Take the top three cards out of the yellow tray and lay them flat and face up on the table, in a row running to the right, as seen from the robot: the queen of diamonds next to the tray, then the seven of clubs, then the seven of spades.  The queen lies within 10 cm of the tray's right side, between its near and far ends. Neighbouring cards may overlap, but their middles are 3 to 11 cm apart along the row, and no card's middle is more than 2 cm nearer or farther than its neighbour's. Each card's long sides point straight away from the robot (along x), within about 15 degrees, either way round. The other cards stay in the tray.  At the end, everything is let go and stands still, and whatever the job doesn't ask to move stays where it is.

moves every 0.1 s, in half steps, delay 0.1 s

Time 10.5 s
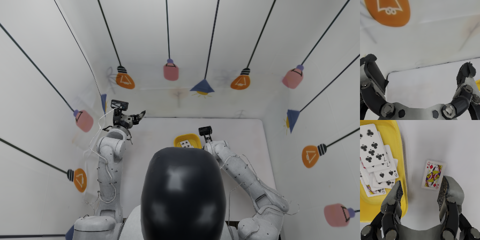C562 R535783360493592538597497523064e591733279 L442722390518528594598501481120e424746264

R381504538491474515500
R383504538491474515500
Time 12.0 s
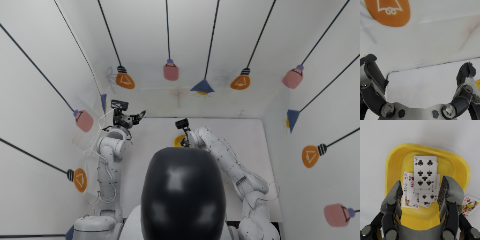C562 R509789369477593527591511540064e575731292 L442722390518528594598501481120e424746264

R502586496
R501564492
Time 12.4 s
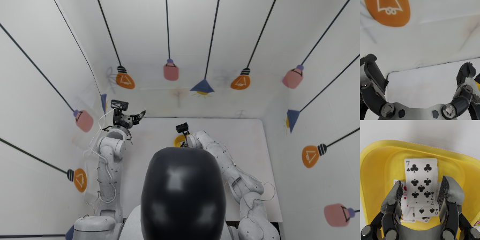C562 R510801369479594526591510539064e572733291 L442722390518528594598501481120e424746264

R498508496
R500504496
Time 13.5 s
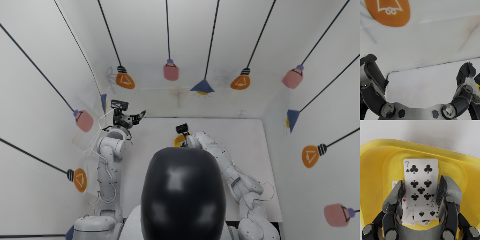C562 R509802368479594526591510539055e571733291 L442722390518528594598501481120e424746264

R500500500500500500493
R500500500500500500493
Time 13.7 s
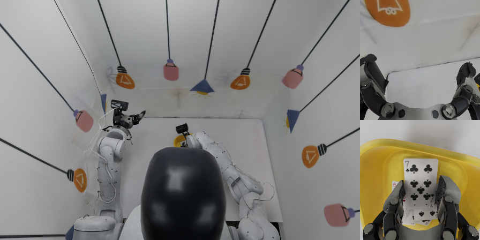C562 R509802368479594526591510539055e571733291 L442722390518528594598501481120e424746264

R500500500500500500493
R500484500
R500466498
R500436498
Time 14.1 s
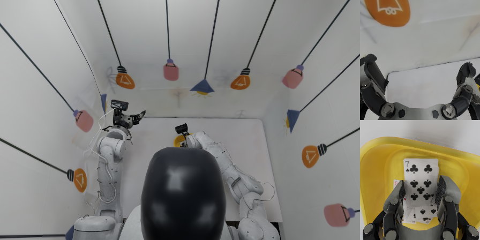C562 R509799367479594525591510540055e572733291 L442722390518528594598501481120e424746264

R500414500
R498420504
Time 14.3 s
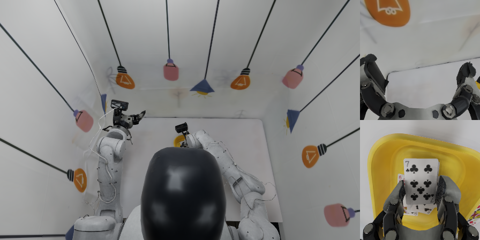C562 R509789366479595525591509540055e574731292 L442722390518528594598501481120e424746264

R498440504
R502470502e515480513
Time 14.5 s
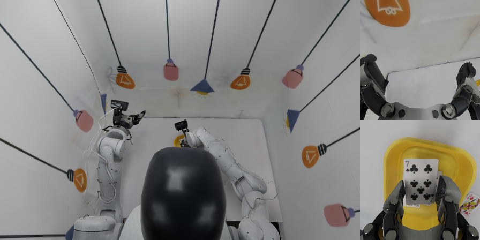C562 R509785366479594525591509540055e575730293 L442722390518528594598501481120e424746264

R502488504e513484511
R506498505
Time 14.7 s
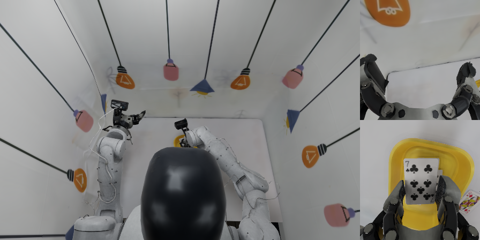C562 R509784366479594526591510540055e576729294 L442722390518528594598501481120e424746264

R502498504
R502498502
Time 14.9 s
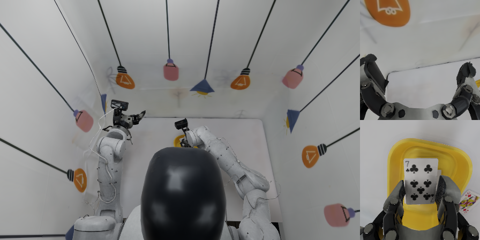C562 R509784366479594526591510540055e576728294 L442722390518528594598501481120e424746264

R500498502500500500504
hold
R502498500500500500490
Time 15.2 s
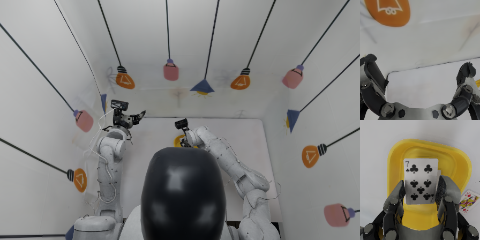C562 R509784367479594526591510540055e576728294 L442722390518528594598501481120e424746264

hold
R500500500500500500504
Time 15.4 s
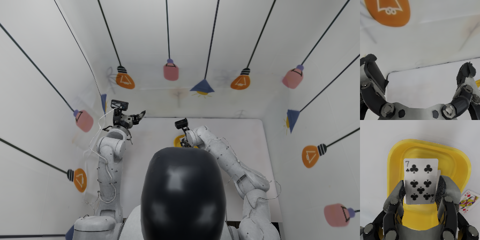C562 R509784367479594526591510540055e577728294 L442722390518528594598501481120e424746264

hold
hold
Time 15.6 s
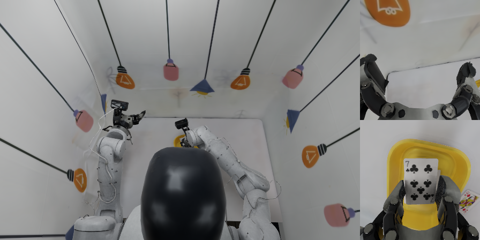C562 R509784367479594526591510540055e577728294 L442722390518528594598501481120e424746264

R526500496502506498500
R551500490504510496500
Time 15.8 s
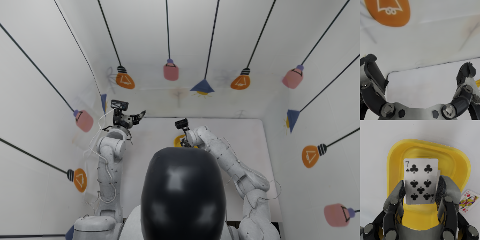C562 R510783366479594527592509539055e578728293 L442722390518528594598501481120e424746264

R595502482505518494500
R622502476509526491500
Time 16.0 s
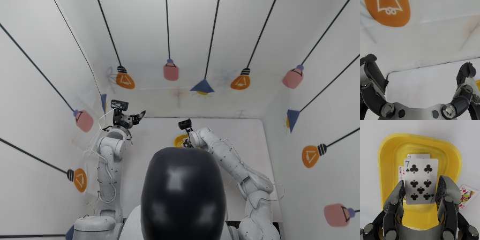C562 R522783364485594531595505531055e586729289 L442722390518528594598501481120e424746264

R638502472511528489500e598482444
R636502471509526489500e594474442
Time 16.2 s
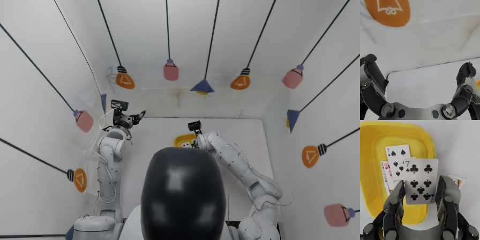C562 R532783363490593535597502523055e593727284 L442722390518528594598501481120e424746264

R638502470509526487500
R636502469509526489500
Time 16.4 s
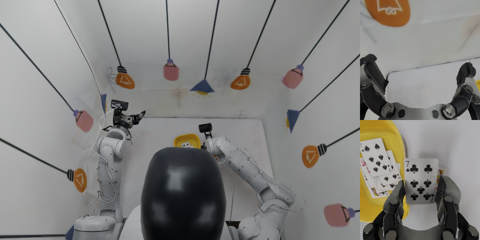C562 R547784360497592538599497513055e602725278 L442722390518528594598501481120e424746264

R628522471509524489500
R620544474509524489500
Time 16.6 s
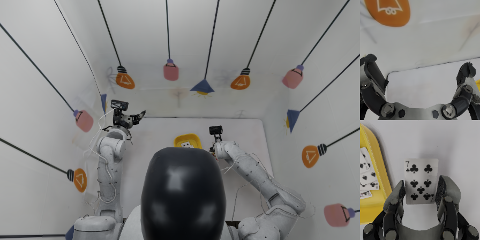C562 R560784358504590543600493504055e608723272 L442722390518528594598501481120e424746264

R568582478502514496500
R527606486
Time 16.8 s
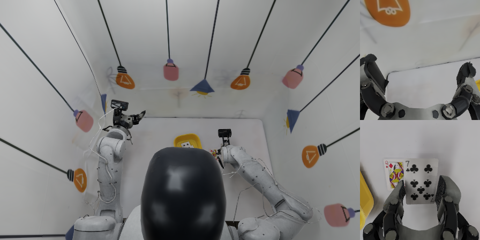C562 R569791356509589544600491498055e610724267 L442722390518528594598501481120e424746264

R503584490e472542482
R499550492e477532486
